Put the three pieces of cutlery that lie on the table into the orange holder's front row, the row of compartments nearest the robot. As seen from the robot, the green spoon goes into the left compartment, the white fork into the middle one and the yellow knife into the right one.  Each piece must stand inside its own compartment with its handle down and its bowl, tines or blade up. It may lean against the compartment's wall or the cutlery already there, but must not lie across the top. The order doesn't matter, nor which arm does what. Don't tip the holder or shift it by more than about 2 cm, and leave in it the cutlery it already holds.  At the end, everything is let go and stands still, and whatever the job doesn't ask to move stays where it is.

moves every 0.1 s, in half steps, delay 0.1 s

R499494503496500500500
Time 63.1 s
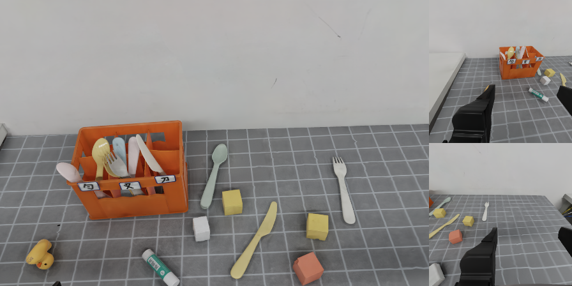C549 R589609290507540591600496494100 L440607289510537592599499490100

R500486504490500503500
R499470514480502505493
R498456524473502509493
R494454544466500509485
R489460558462498511488
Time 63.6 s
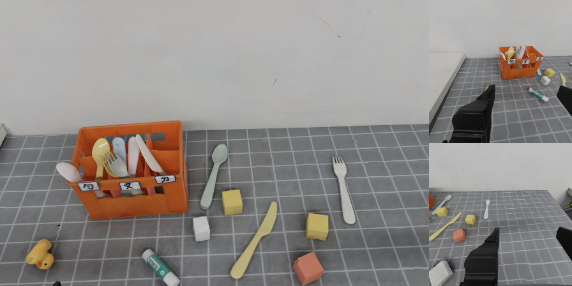C549 R588604292506551586600499494091 L440607289510537592599499490100

R482474574461498512483
R474484584459498513488
R468502594458498512483
R465516601458498507488
R460540604458498504483
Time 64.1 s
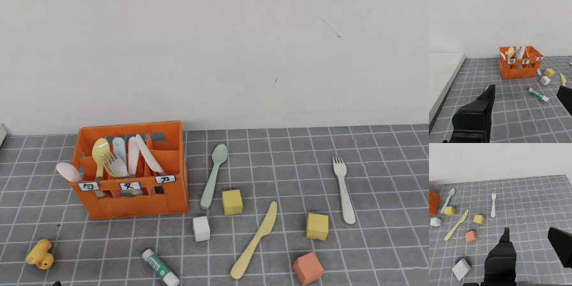C549 R583600308498574567600507495062 L440607289510537592599499490100

R457556606459498502488
R451578605458498500489
R448592599460498499494
R444608588460500496500
R443622579462500495500
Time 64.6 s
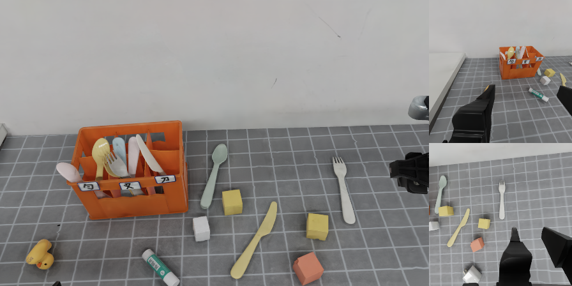C549 R573615330495592540600507495043 L440607289510537592599499490100

R447628563465500493500
R452628548469500491500
R465600531476500491500
R475574517483500492500
R489538509491498494500
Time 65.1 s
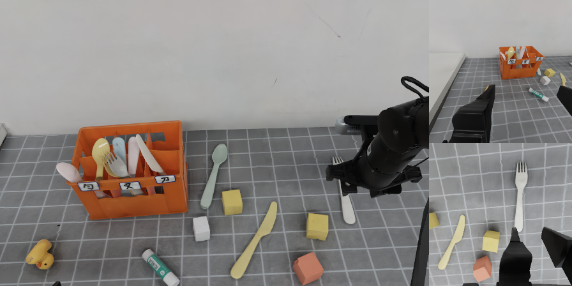C549 R562640341499598518600502494043 L440607289510537592599499490100

R498516504
R502504503
hold
R503502501
R503504501
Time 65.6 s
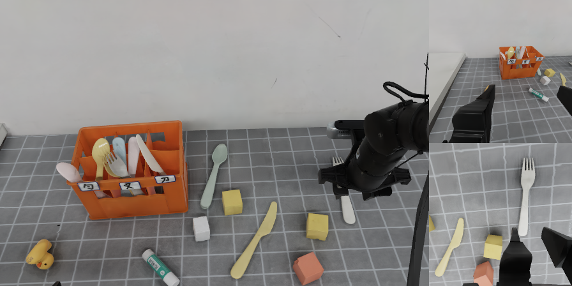C549 R561643342500599516600501494043 L440607289510537592599499490100

hold
hold
hold
hold
hold
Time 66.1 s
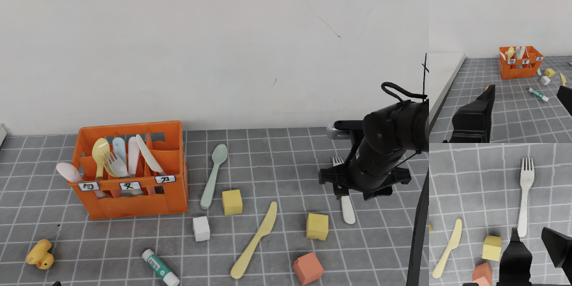C549 R561644342501599516600500494043 L440607289510537592599499490100

R501506502
R502512503
R503526505
R504536507501502502500
R503540510
R505540511
R504536507
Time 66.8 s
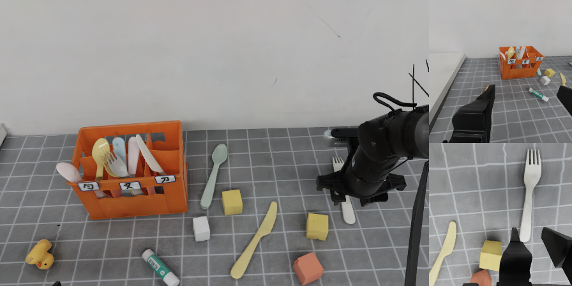C549 R561650343501599515600499494043 L440607289510537592599499490100

R507534503
R507526500
R507520500
R507512500500502500460
R507508500500502500460
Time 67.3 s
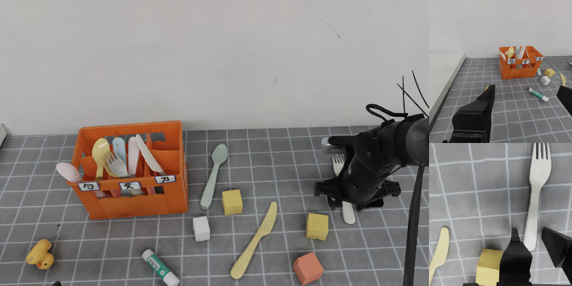C549 R561655343501599515600500494035 L440607289510537592599499490100

R508508498500502500473
R508508498500502500482
R508508498500500500482
R508508498500500500482
R508496498 L501490502496502500500
R508484498 L504480502491502501500
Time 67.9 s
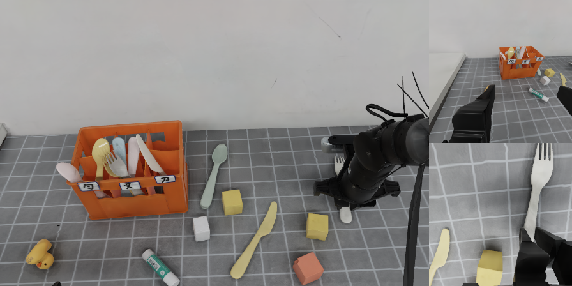C549 R561655344501599516600500494019 L440607289510537592600499490100

R506454499 L510456513478504499494
R505428497502498499490 L518440522470508497494
R506412513517490497490 L537428538463514492486
R506412529530484496490 L555428551459520487488
R501422544544472495490 L577434565456526482483
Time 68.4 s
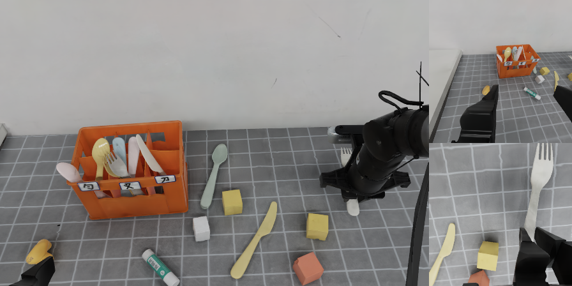C549 R563646344502598519600499495019 L443595294514552584599496486086

R495430553555464494490 L594440574458532477488
R473432547559454501490 L609452583458536474484
R454428540560450506490 L620460589460538473488
R430424519556444511490 L628474591462538472484
R415422503552440515490 L631484591463538471488
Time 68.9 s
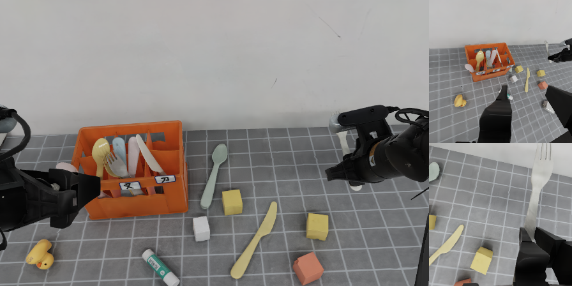C549 R562636351496588548598495519019 L459584310537569563593476472062

R400426474544436522490 L635498591465538470490
R390428454539432525490 L637506587468538470495
R390434431530434526490 L640516581470538469500
R393438417526434527490 L642526575471538468500
R416448427516450523490 L636534565474536469500
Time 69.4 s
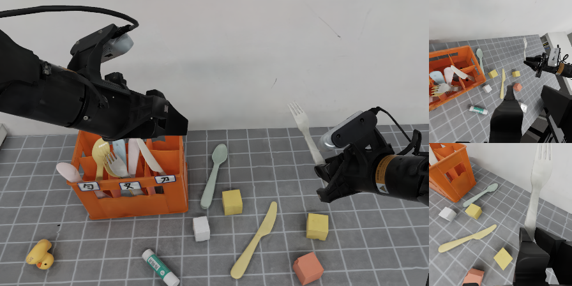C549 R543625344456567560579497561019 L488586334564570530575449459046

R436458441511462519490 L630540556476534468500
R461470467507480512490 L602532536482526474500
R479476485506490506490 L575524520488522480500
R488480496505496504490 L544508506494514487500
R489480497505498504490 L524496497498508492500
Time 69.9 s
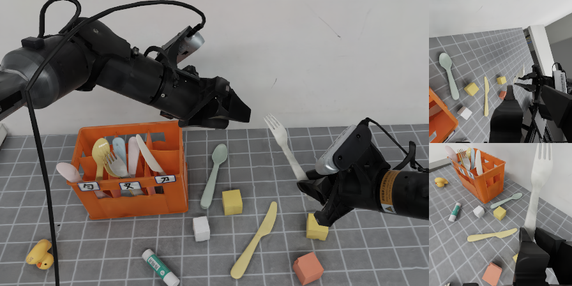C549 R535621335440560552566501575019 L508595346578562509559432456046

R490482499505498504490 L515492493499506494500
R490482499 L512492493500506496500
R493484500 L511492491500506496500
R496490500 L511492491500504496500
R498494501 L509494492
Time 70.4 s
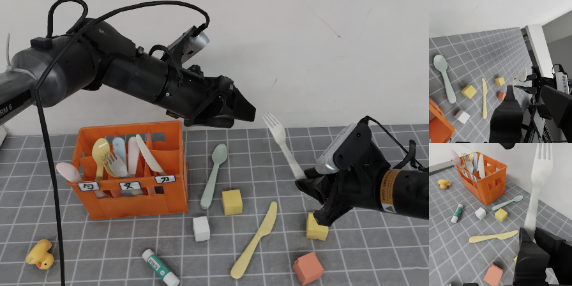C549 R533619335438559553565500576019 L509595346580560508557431456046

L506498494
L502500496
hold
hold
hold
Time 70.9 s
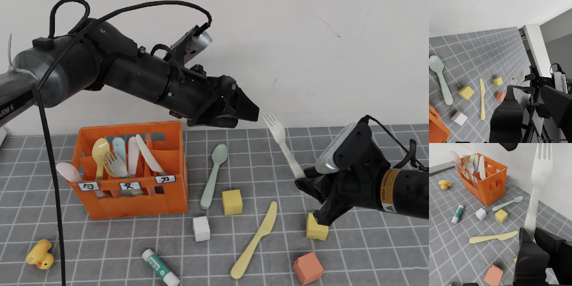C549 R533619335438558553565500576019 L510595345581559507555430455046

L507504500497502502500
L514506501497504502500
L532514502494506506492
L543520502494508509492
L549528500495506510491
L549534500495506508494
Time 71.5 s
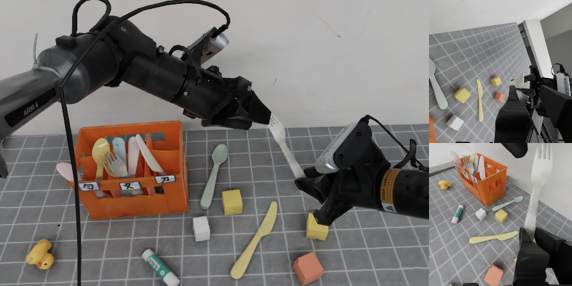C549 R533619335438558553565500576019 L516597345580561502554430454038

L543534502497502507500
L537532508
L527524509
L517516513
L508508514503494501467
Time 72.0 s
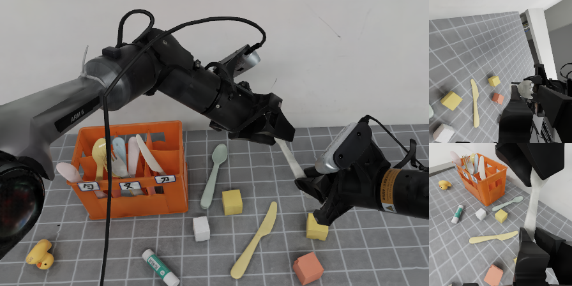C549 R533618335438558553565500576019 L525603343578563496554430454034

L502502515503494501467
L499500514503494501483
L503494510502496499493
L504496507502496499493
L504494507502496499493
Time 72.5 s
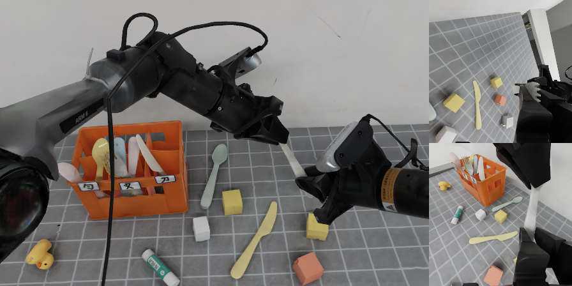C549 R533618335438558553566500575019 L525605344577564497556431454008

R497502499499498498524 L504496507
R497502499499498498524 L503496505
R499502498500500500518 L503496505
L498498504
L495498503
L497500502
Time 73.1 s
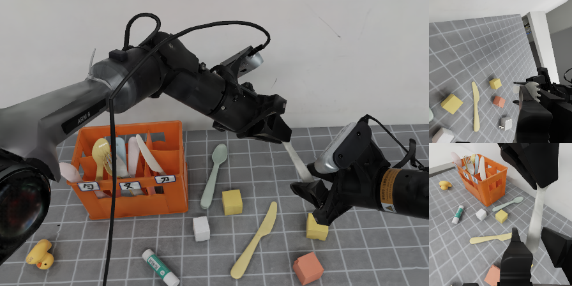C549 R533618335438558553565500576042 L526604344577563498556430455008

L497500502
R504500500 L493500504
R505498497 L493502507
R511492491 L487504510
R517486485 L484506512
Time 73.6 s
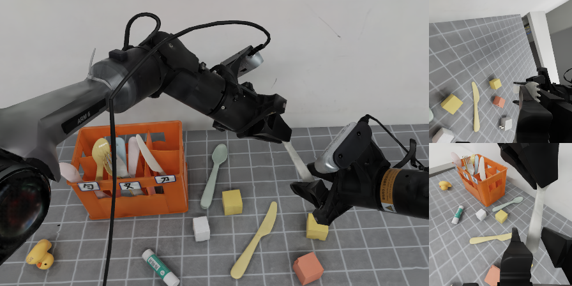C549 R533618335438558553565500576042 L526604344578563499556431455008

R521482485500500500505 L470504516500500504493
R523480488499500498505 L460500515501498509493
R518484522501508497514 L432474511504488521493
R515486552503516493512 L407448505505480532493
R507492604504528488517 L381418500512468539493
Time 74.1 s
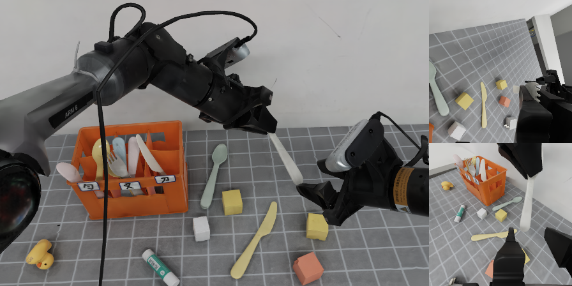C549 R536615334439558554566499575055 L519602349574568505562436455008

R498504639503536486512 L365404498516458542493
R485520652496542486517 L357404496518452538493
R477530650493546485512 L354406495519448535493
R461548632486546488515 L351432497516444535493
R450560610479546489510 L349454498512440535493
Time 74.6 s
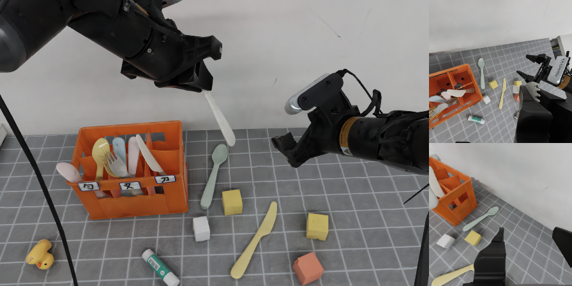C549 R533616360457562566580492560080 L496581349552579531584457467008

R434578576472542489505 L348498501503438536493
R422590550466538490500 L349528505497438537493
R414596513461530493500 L376538503495450531493
R413598488460524496500 L402534501495462526493
R432578476466516497500 L440520497498478515493
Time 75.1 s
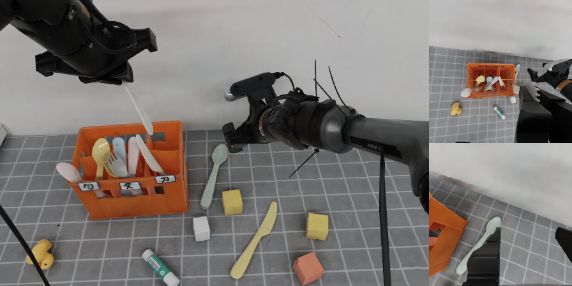C549 R515635376480577560594497535090 L467578350514586549598481504008

R452556475475510497500 L467510496498488508493
R477526486486506497500 L481506495499494505493
R497506495493504497500 L485504495
R503496501 L486504497
R504494502 L488502496
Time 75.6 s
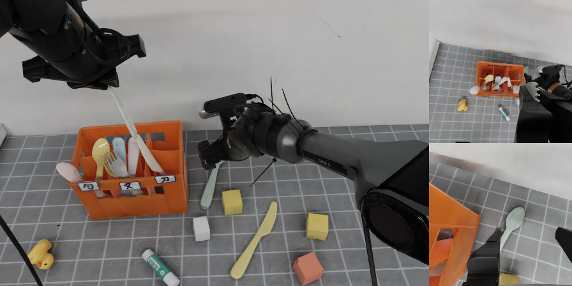C549 R506645371484585550595500530090 L463579349508586550598485510008

R504496502 L489502497
R505498501 L492502498
R505498501 L495502499
hold
hold
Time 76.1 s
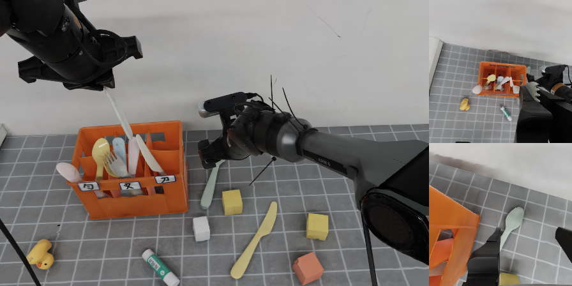C549 R506645372485586549595500530090 L462580349506587550599487511008

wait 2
R499504503 L500510500497506502493
R498510504 L498518501493512507493
R493524504500498500500 L498544501489518509493
R489534505 L499566503486522511493
R489538505 L505588504488518507493
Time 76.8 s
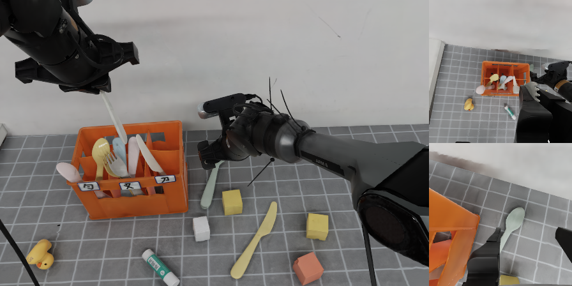C549 R506647372485586549595500530090 L460582349505588546599491507008

R487538506 L510598505495512503493
R489530505 L515598505500506500493
R489526505 L516596507
R490518503 L516590507
R490512503 L516586507
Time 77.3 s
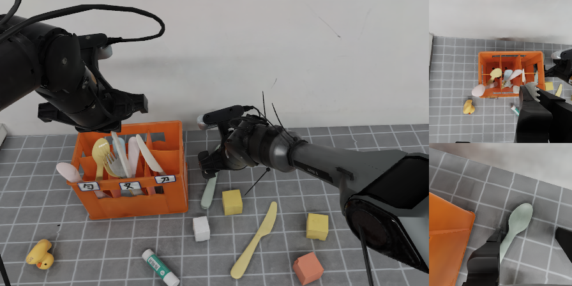C549 R505654372485586548595499530090 L460601347505591541600494502008

R493512500 L518576506
R495510499 L516568504
R503510501 L516556504
R509510504 L515548505
R521508511 L515536505
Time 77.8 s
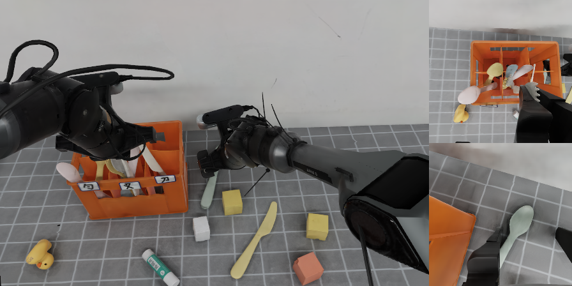C549 R505654373484586549595500530090 L461615347505591542600494502008

R536508518 L513528506
R551508523 L513520506502504499514
R560508522 L512514504502504499513
R565508522 L512510504500504500509
R564508520 L511508503
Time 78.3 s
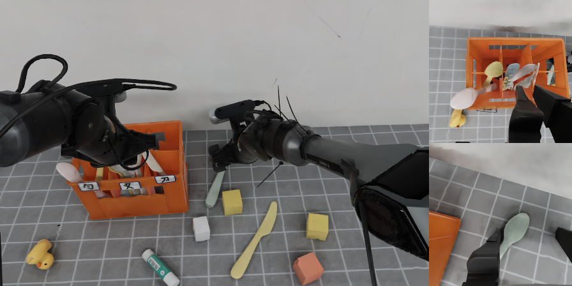C549 R512654377484585550595500531090 L461619347505590543600494502019

R562508516 L512496500
R558508514 L510484497
R547506509 L504456488502502499508
R536506506 L497428480504502500508
R521496499 L469414472518504499521
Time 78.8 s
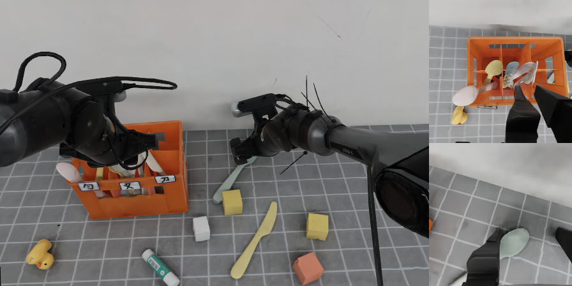C549 R522654381484585550595500531090 L461616346504591542600494502025

R509486495 L444414466531508500518
R492474486493510504477 L417434452544508503509
R477462481489522509477 L399448446554508507500
R459462471482542513470 L421462455549508508500
R444466462478558518480 L445470468541508510500
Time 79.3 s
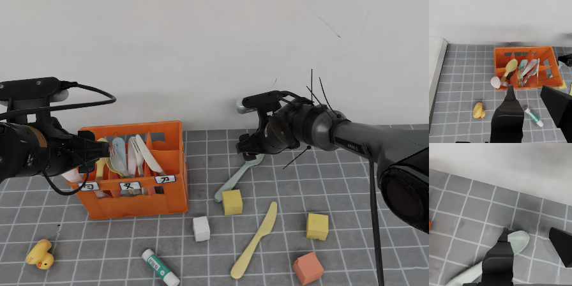C549 R523652380487587547597502524064 L447602335505578562600496497045

R441472449477570516482 L473478486525506506500
R451486443475576513490 L490484499514504503500
R463490439479578508495 L498488504508502502500
R470488439483578506500 L500492504
R480488449490564503500 L500492504
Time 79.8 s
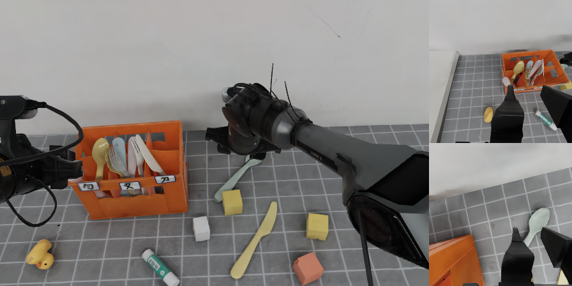C549 R511645370498593538596512475040 L442600332504570571600501493045

R488490461494550501500 L500492504
R496496479497528499500 L501494502
R504500491499514498500 L501496502
R505502497501506497500
R504504500
